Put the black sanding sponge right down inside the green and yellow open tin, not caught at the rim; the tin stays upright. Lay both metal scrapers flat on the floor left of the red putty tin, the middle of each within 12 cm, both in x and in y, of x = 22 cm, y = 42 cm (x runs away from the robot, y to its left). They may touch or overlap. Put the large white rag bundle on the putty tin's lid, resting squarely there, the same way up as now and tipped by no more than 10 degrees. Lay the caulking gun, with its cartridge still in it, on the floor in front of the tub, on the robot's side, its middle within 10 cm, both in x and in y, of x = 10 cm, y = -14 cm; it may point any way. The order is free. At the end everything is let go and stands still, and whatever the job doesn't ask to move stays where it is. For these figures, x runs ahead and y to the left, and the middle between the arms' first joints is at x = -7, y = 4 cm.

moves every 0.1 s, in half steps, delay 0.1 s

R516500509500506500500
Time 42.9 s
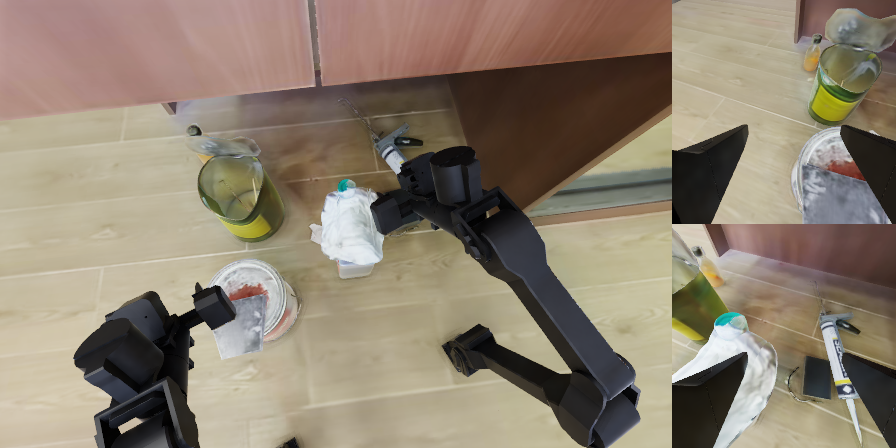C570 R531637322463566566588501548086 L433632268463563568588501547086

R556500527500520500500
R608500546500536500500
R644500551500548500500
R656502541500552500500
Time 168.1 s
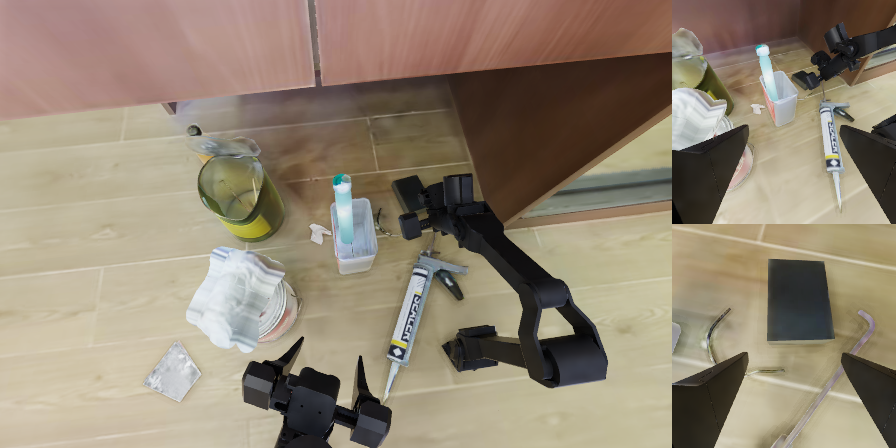C570 R559693330484586549595501531085 L500623247524558578596499471085

R502504508
R502504508
R502504508
R504502509
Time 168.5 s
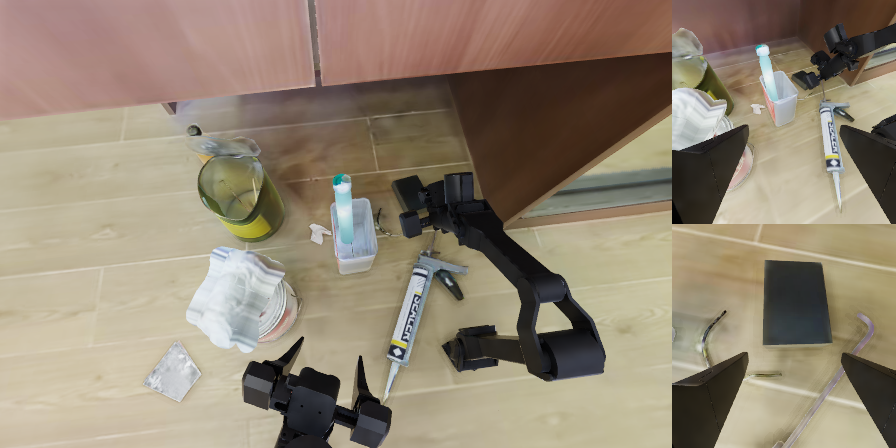C570 R560694332484586549595501531085 L500623247524558578596499471085

R504502509
R501502505
hold
hold
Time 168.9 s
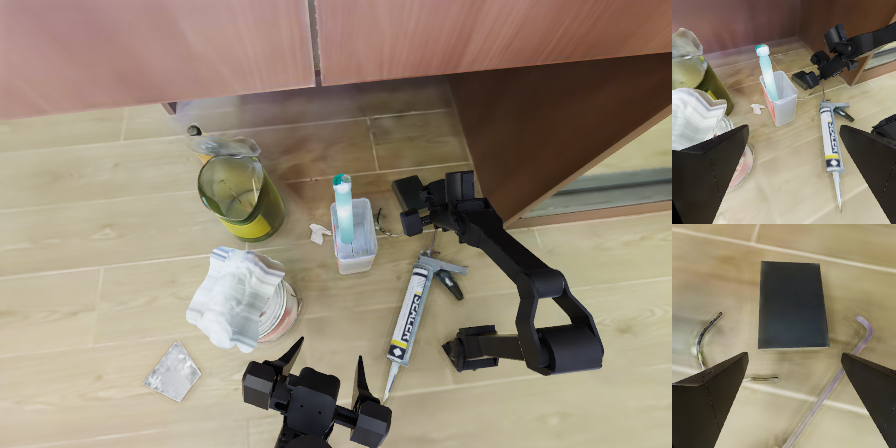C570 R560694333484586549595501531085 L500623247524558578596499471085

hold
R495512513498498499500
R489540535498496499500
R488548541500496500500
R491530523
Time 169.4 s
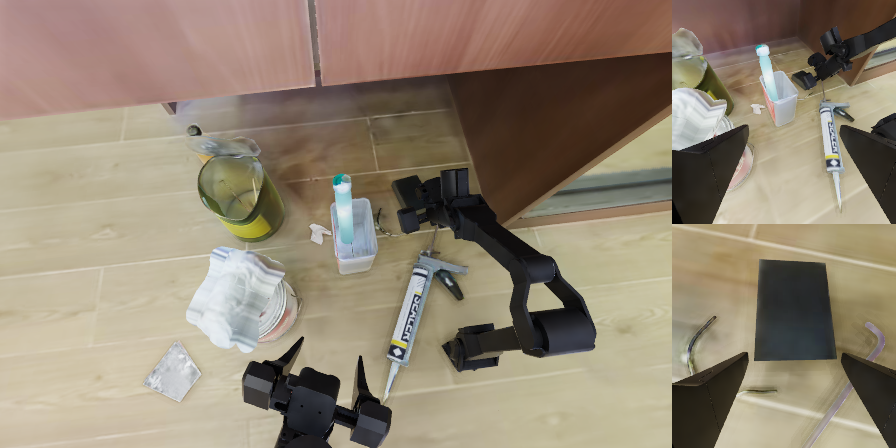C570 R559699337483586547594501533085 L500623247524558578596499471085

R499508506
R502500501
hold
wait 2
R500500500500498500474
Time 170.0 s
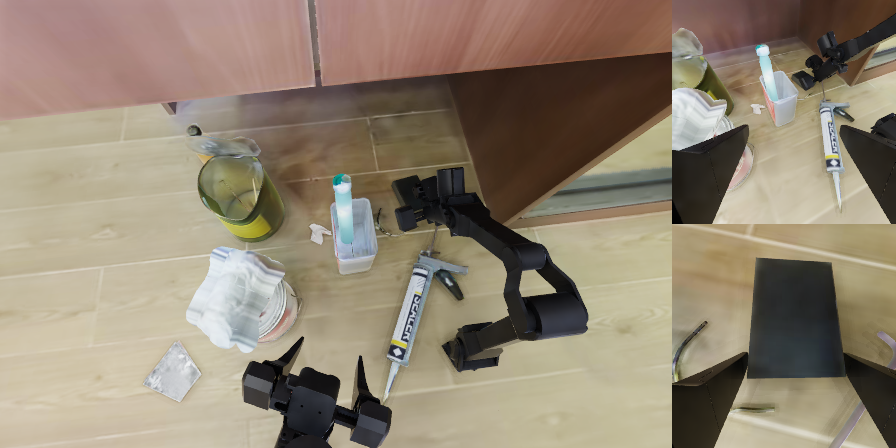C570 R559702339483586548594501533085 L500623247524558578596499471085

R500500500500498500474
R500498500500500500488
R500498500500500500493
R500500500500500500493
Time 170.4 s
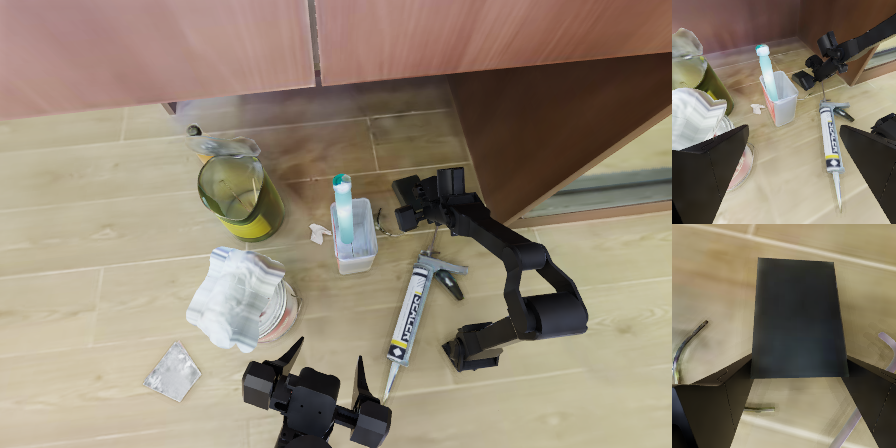C570 R558702338482586547594501534068 L500623247524558578596499471085

R500500500500500500493
R503472495
R505446487
R502418485507494495490
R494404483514486492490
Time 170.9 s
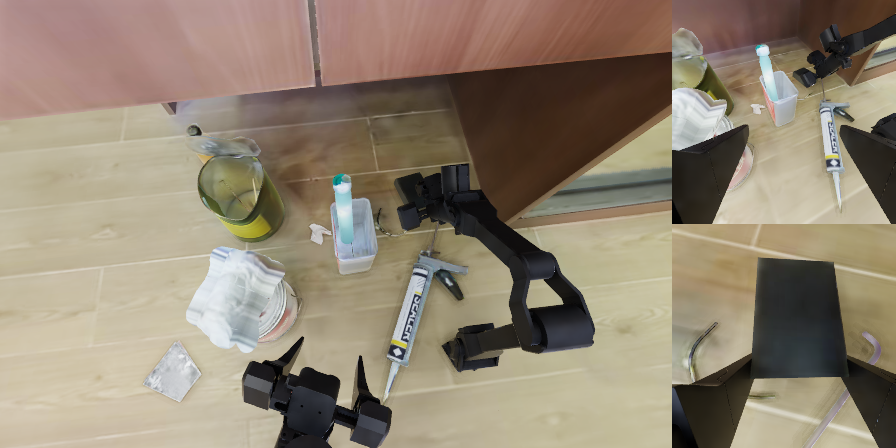C570 R559694337482586548594500534068 L500623247524558578596499471085

R485410487519478488490
R478424490521474484490
R476430493523472483504
R477430491523474483500
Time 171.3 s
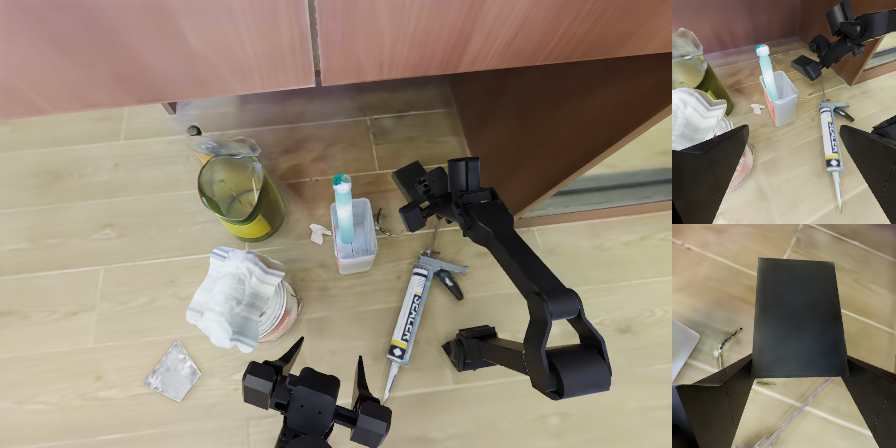C570 R555676335481580557585485550067 L500623247524558578596499471085

R477430491523474483490
R474430492522474482490
R476430493522474482490
R479428492523474483504
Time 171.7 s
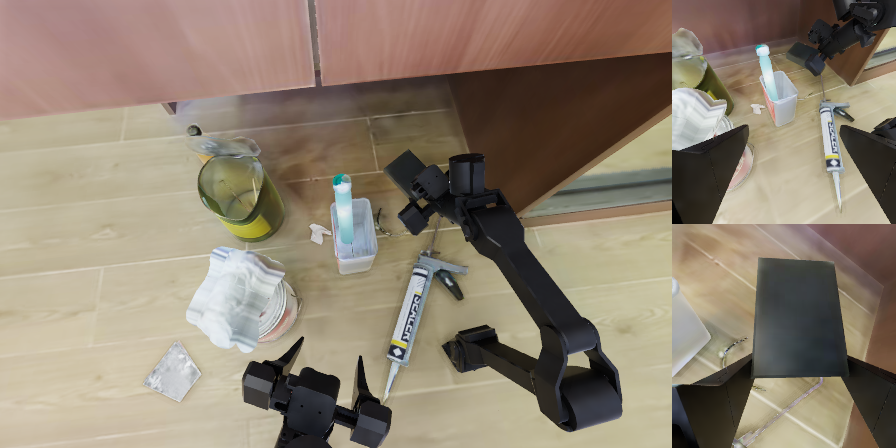C570 R550662334478572565572467561067 L500623247524558578596499471085

R479430492523474483500
R479434492524476482500
R479436492526478483490
R482438492527480481490
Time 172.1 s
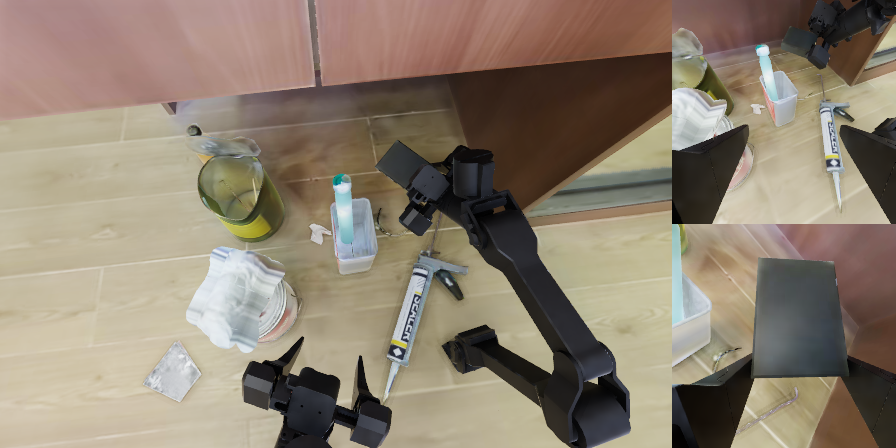C570 R546648333473564572556449565067 L500623247524558578596499471085

R481440493527482481490
R481438493527482481504
R481440493527482481500
R483440493527482481490
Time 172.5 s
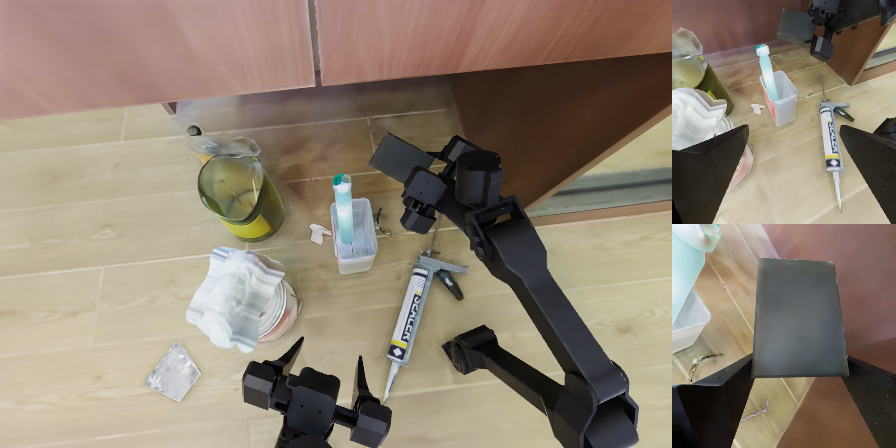C570 R543638332471554579542433561067 L500623247524558578596499471085

R482440494527480481490
R481438493527480481490
R481440493527482481504
R479438492529482482500
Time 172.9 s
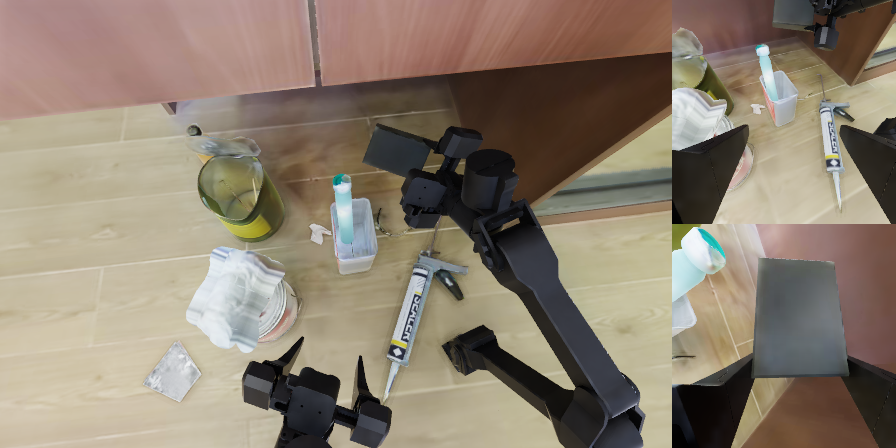C570 R538624331465541584522417550067 L500623247524558578596499471085

R483450493523484483500
R487456495520486486490
R492478498511492493490
R498494499
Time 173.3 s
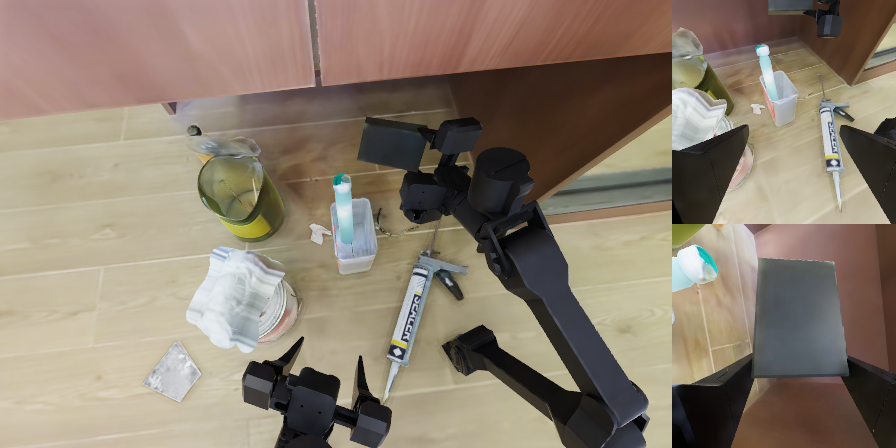C570 R536616330460534585510409540067 L500623247524558578596499471085

R500502500500500500504
hold
R500500500497500501490
R497500501498500499490
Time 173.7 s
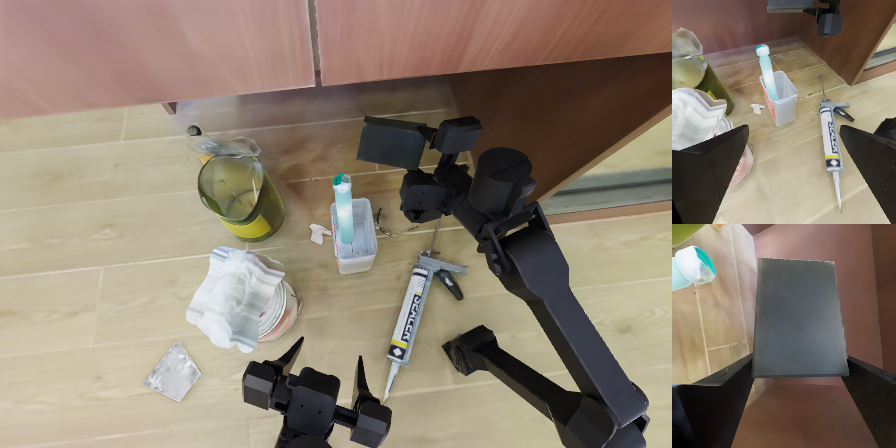C570 R536616330460533585510409540067 L500623247524558578596499471085

R491498504501496494490
R481494510505492487504
R469488514509488480500
R457486519513484473500
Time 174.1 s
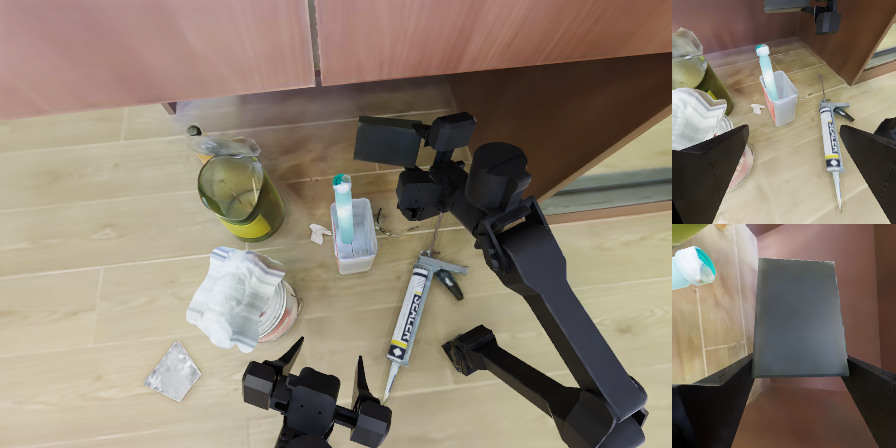C570 R532615332458534584501407537067 L500623247524558578596499471085

R446484522513482469490
R435484525516478463490
R426484524520476461490
R419488525522474457504
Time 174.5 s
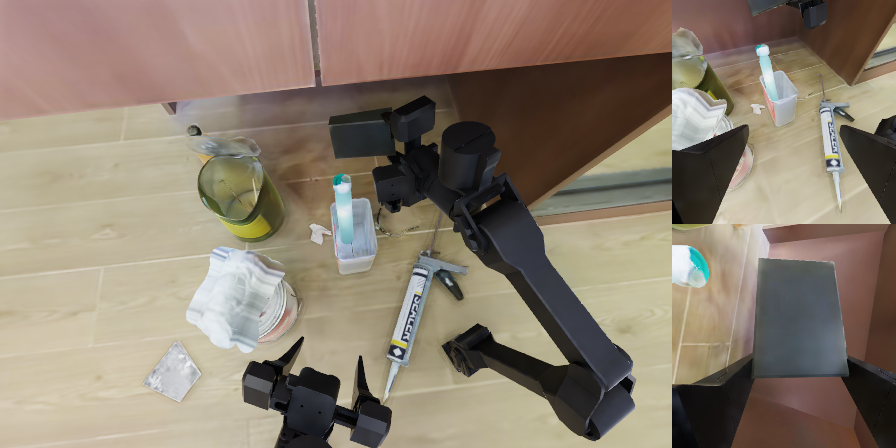C570 R521612336454535582477406527067 L500623247524558578596499471085

R411490523526470455500
R401492519527468453490
R394500515528468451490
R392502512531468453490
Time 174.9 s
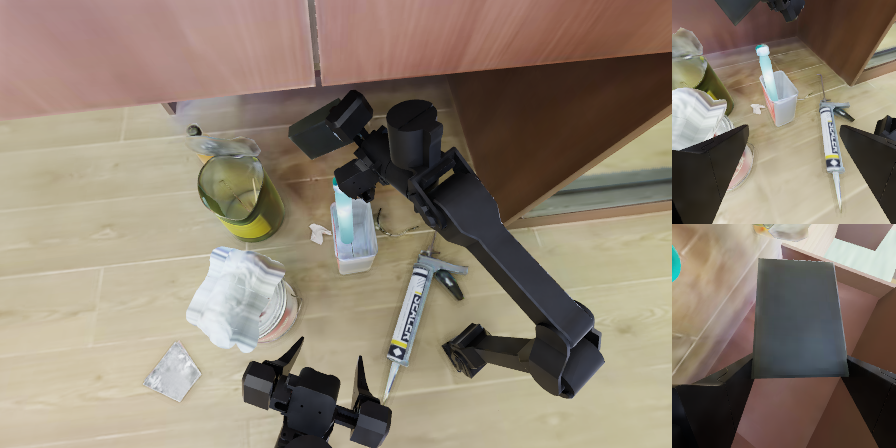C570 R500611340446536576442418498067 L500623247524558578596499471085

R389510505531468453504
R387512500533468454500
R388516493532468456500
R393520489533470459490
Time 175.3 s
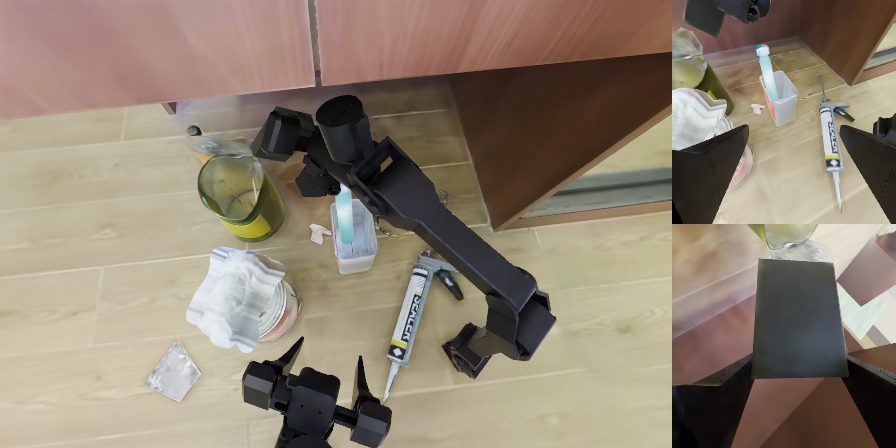C570 R477614341440538571425444466067 L500623247524558578596499471085

R396524484532470461490
R404524482530472464490
R413522478528474468504
R423524477525478473500
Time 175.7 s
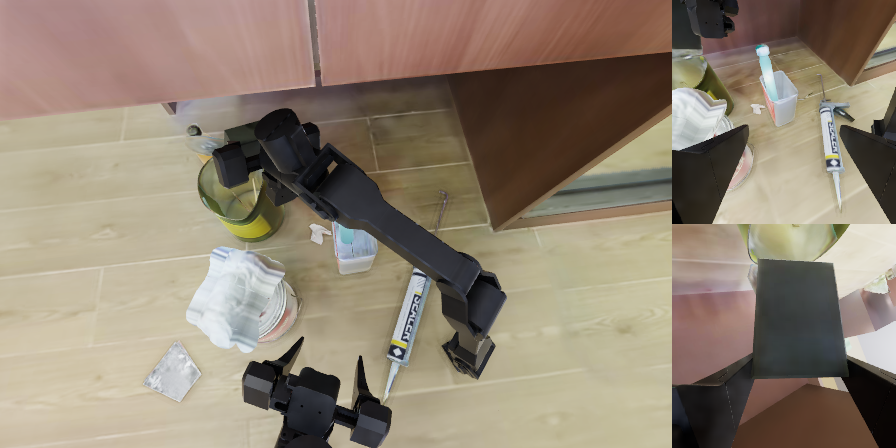C570 R457619337435539565424473441067 L500623247524558578596499471085

R436522479522482478500
R448520482517486482490
R464514486512488486490
R479506492509492492490
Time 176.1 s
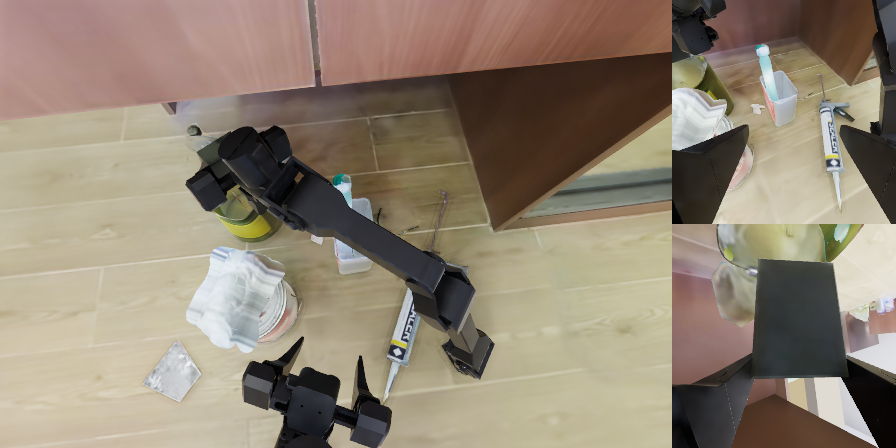C570 R447623333433539563429489431067 L500623247524558578596499471085

R492504498503498495504
hold
hold
R501500503500500500490
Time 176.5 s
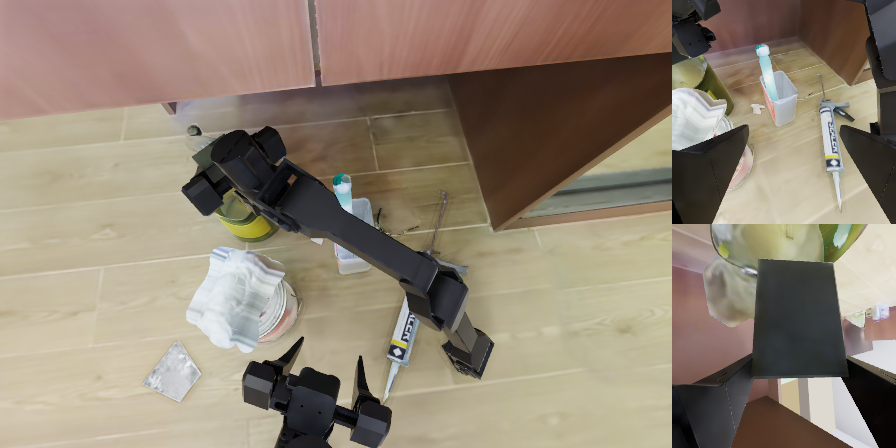C570 R445623332433540562430493429067 L500623247524558578596499471085

hold
R491534508495504497490
R470608520485516489504
R457670526479526481500
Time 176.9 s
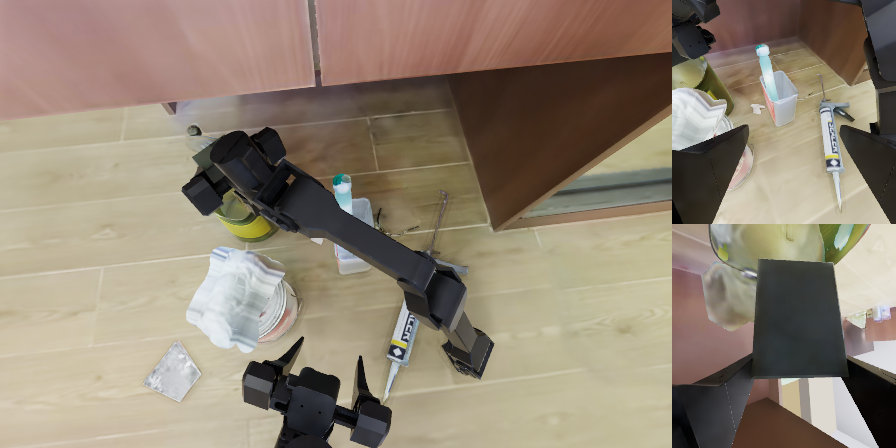C570 R443631334436543564427492432067 L500623247524558578596499471085

R466654522482524483500
R488572509492512493490
R500510504
R502492501
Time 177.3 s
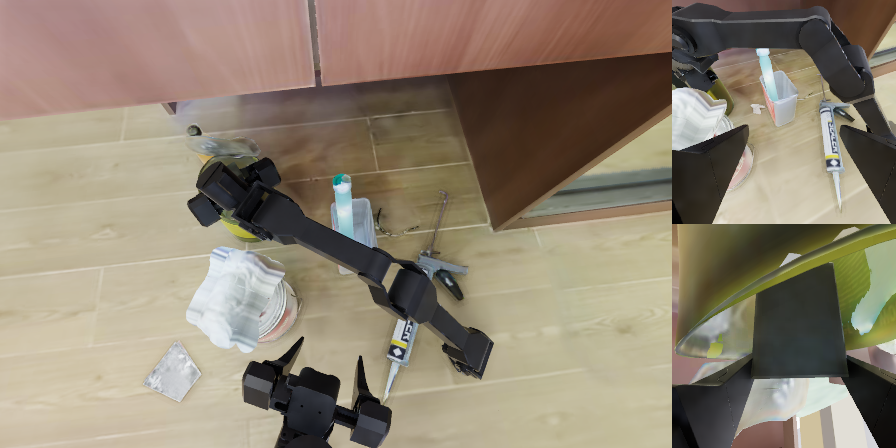C570 R439652336447554566419493441067 L500623247524558578596499471085

R500496500500500500504
R498498499
hold
R500502500500500500490
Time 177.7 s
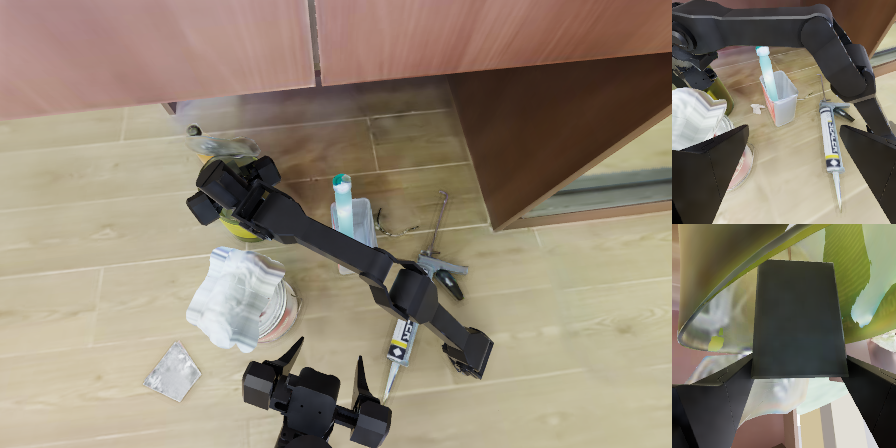C570 R439651336447553566419493441067 L500623247524558578596499471085

hold
hold
R499498502500500500504
R499512502498500496500
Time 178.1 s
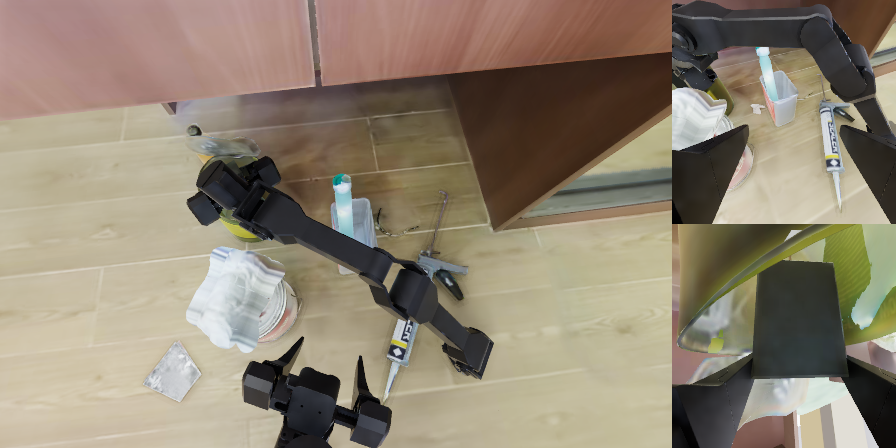C570 R439651336447553566419493441067 L500623247524558578596499471085

R499522502494500494500
R499522502494500494490
R499512502
R498504499498500499514
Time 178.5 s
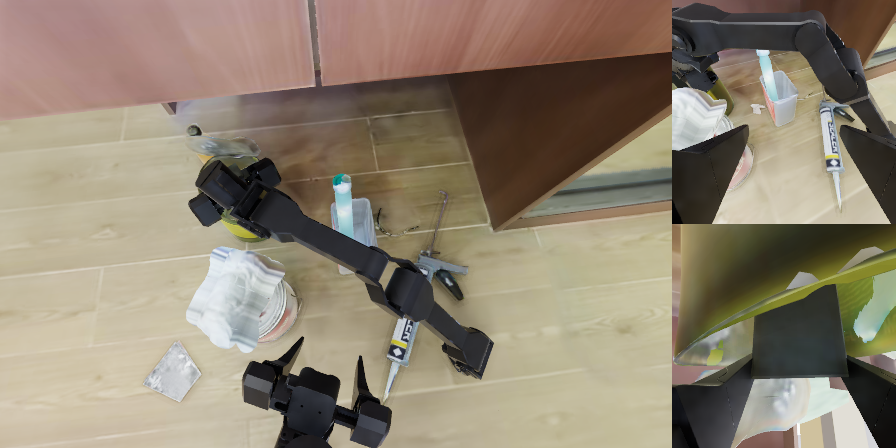C570 R439655336449557564419494441067 L500623247524558578596499471085

R498500499500500500513
R500500500500500500508
hold
hold
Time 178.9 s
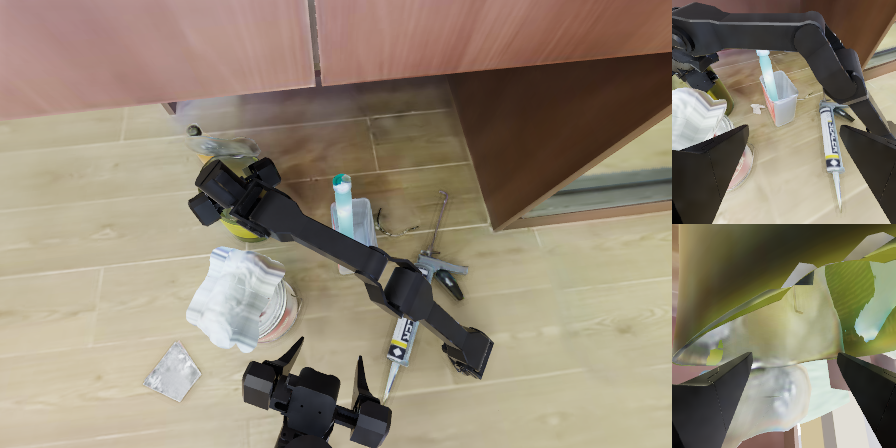C570 R439655337449557564419494441078 L500623247524558578596499471085

hold
hold
R505482496502500504500
R510466490506500506500
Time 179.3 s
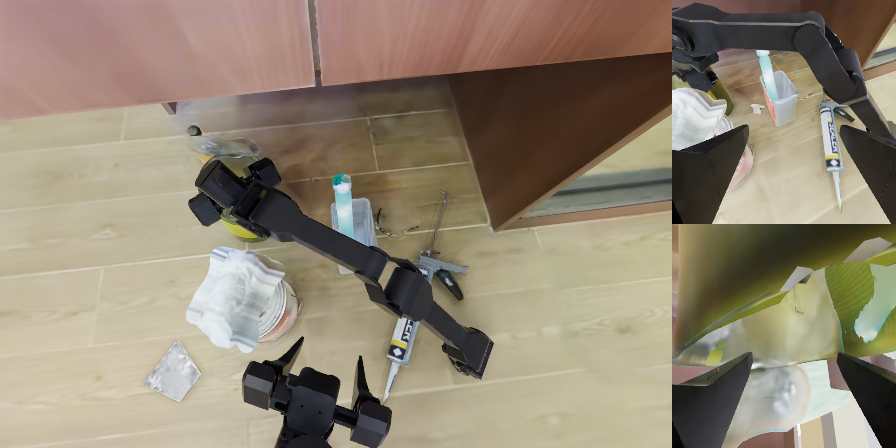C570 R439655336449557564419494441078 L500623247524558578596499471085

R517442478508494507508
R524426470508492507508
R531428462503486499505
R533432454498480496500
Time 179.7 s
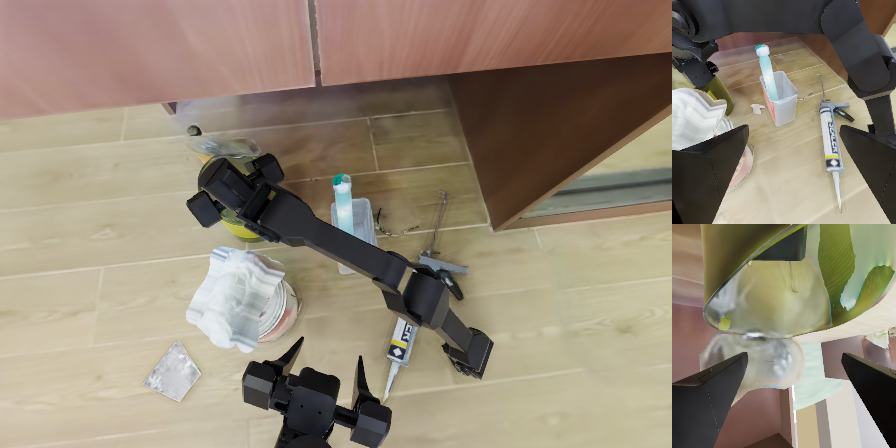C570 R443643332444552565422493438086 L500623247524558578596499471085

R527446460496480495500
R522456469496484495500
R512480486498492496500
R506492494
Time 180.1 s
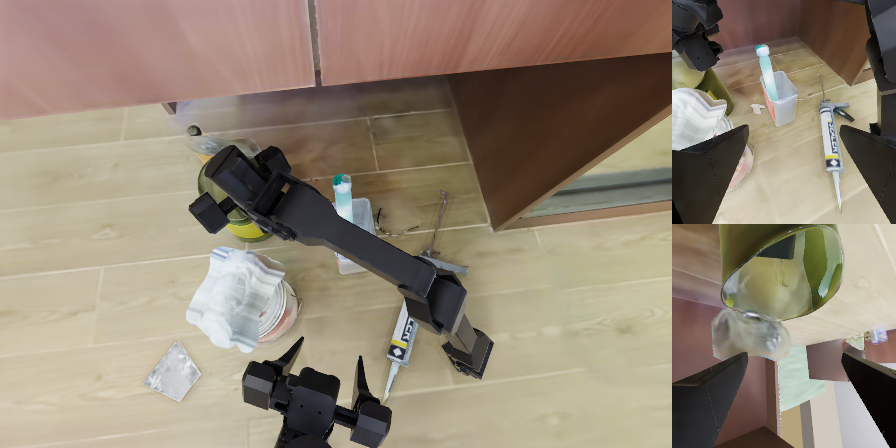C570 R448632325439556556430494429086 L500623247524558578596499471085

hold
hold
hold
hold
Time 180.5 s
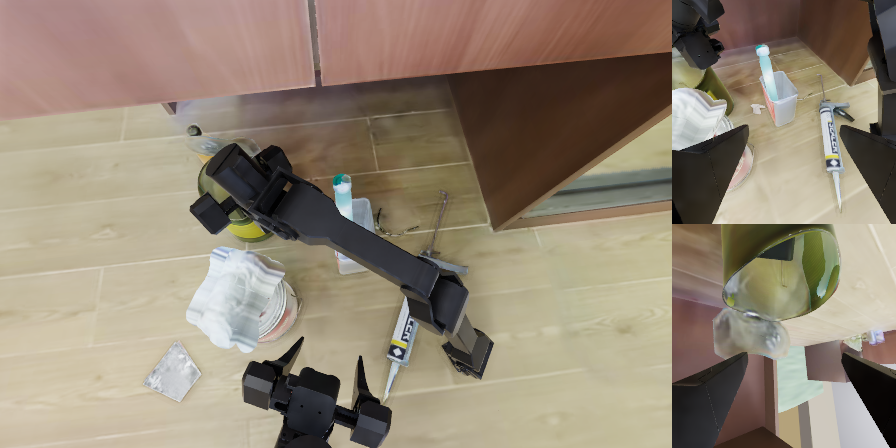C570 R448632325439556556430494429086 L500623247524558578596499471085

hold
hold
hold
hold
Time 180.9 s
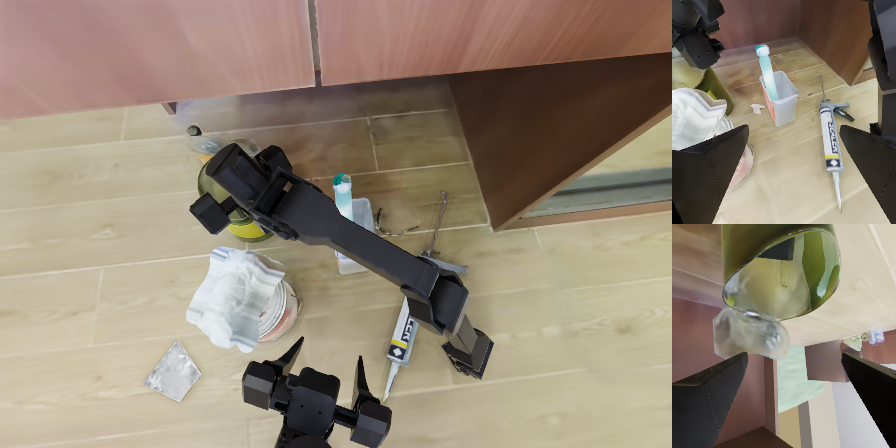C570 R448632325439556556430494429086 L500623247524558578596499471085

hold
hold
hold
hold
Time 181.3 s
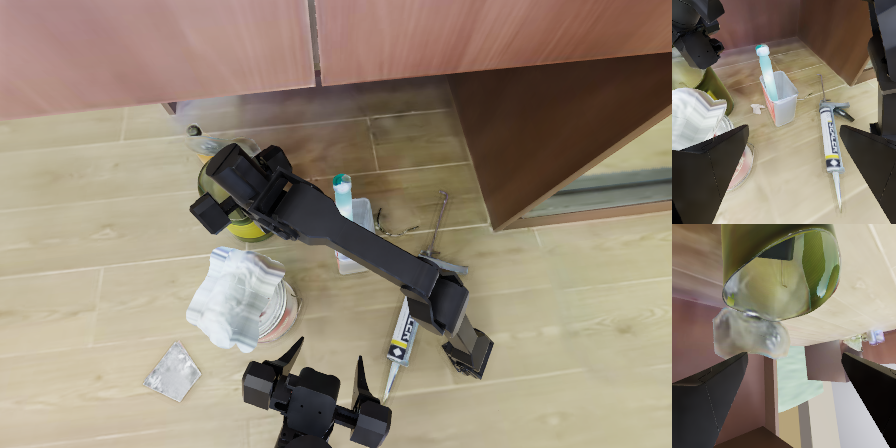C570 R448632325439556556430494429086 L500623247524558578596499471085

hold
hold
hold
hold
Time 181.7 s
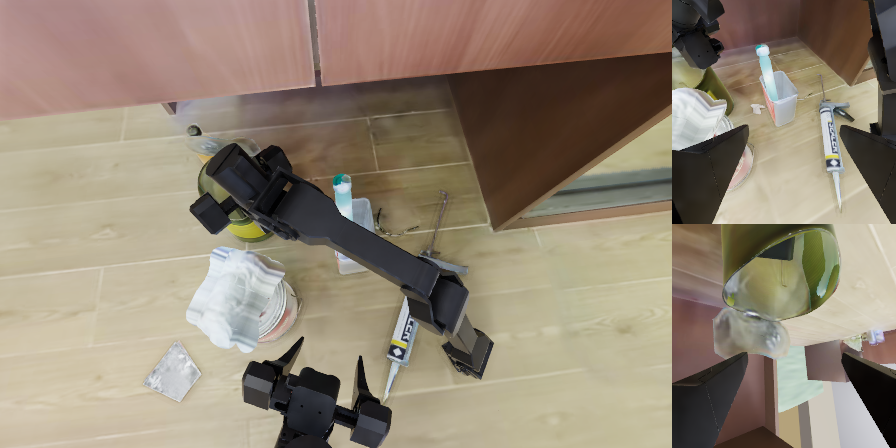C570 R448632325439556556430494429086 L500623247524558578596499471085

done
